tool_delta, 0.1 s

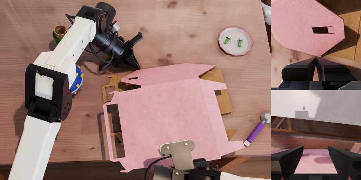R 102 810 124, -6 93 37, -99 0 -17, 55. L 9 872 445, 68 70 -23, -73 61 -30, 0. Camera 885, 0 92 39, 100 0 0

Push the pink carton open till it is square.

R475499493500499500501 L501501500499500500500
